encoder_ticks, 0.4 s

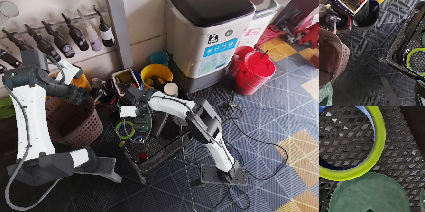R joints 58 129 102 -49 -13 -42, 231 126 41, -5 33 -94, 98 20 1, 97. L joints 21 69 85 -85 17 38, 231 345 275, 43 -16 -89, -34 -94 1, 83. Camera -123 1 861, 48 1 -88, 7 -100 2
2706,3516,3212,1492,1903,1568,97,2285,2831,3016,1079,2246,2475,83

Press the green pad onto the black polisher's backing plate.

2707,3532,3187,1521,1898,1576,98,2285,2831,3016,1079,2246,2475,83
